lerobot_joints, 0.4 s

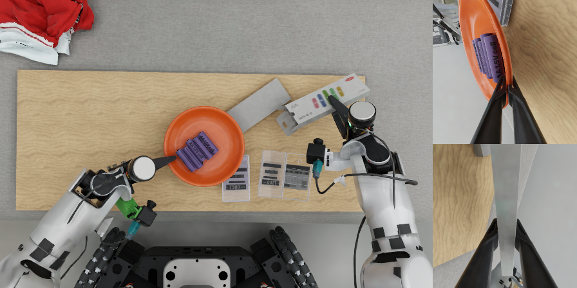R joints -38 -44 38 28 -46 17 -17, 371 -235 91, 72 33 -61, 55 27 79, 16. L joints -25 33 -41 2 73 -18 -34, 251 62 73, 31 -77 -55, -23 50 -83, 4. Camera 287 7 830, 0 -4 -100, 4 -100 4
{"right_j1.pos": -37.8, "right_j2.pos": -43.9, "right_j3.pos": 38.2, "right_j4.pos": 28.0, "right_j5.pos": -46.1, "right_j6.pos": 17.2, "right_j7.pos": -17.1, "right_grip.pos": 39, "left_j1.pos": -24.6, "left_j2.pos": 33.4, "left_j3.pos": -41.2, "left_j4.pos": 1.7, "left_j5.pos": 73.0, "left_j6.pos": -17.9, "left_j7.pos": -34.5, "left_grip.pos": 11}

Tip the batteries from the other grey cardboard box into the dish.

{"right_j1.pos": -40.2, "right_j2.pos": -39.8, "right_j3.pos": 40.9, "right_j4.pos": 42.0, "right_j5.pos": -48.2, "right_j6.pos": 16.3, "right_j7.pos": -18.0, "right_grip.pos": 35, "left_j1.pos": -24.6, "left_j2.pos": 33.4, "left_j3.pos": -41.2, "left_j4.pos": 1.7, "left_j5.pos": 73.0, "left_j6.pos": -17.9, "left_j7.pos": -34.5, "left_grip.pos": 0}
